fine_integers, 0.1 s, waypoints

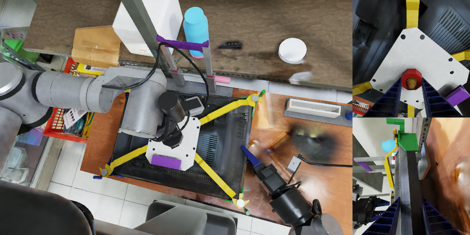R 282 -215 81, 75 66 -8, -6 -6 -100, 40. L 286 -2 163, 0 -2 -100, -81 -59 1, 38. Camera 179 -173 854, 22 23 -95, 18 -96 -20
28213,-21455,8133,-15418,6939,-6476,4026,28627,-158,16288,27827,-14131,191,3751

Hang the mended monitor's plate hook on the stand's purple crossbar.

28156,-21446,8232,-15459,7018,-6375,0,28629,-67,16284,26182,-17095,207,0
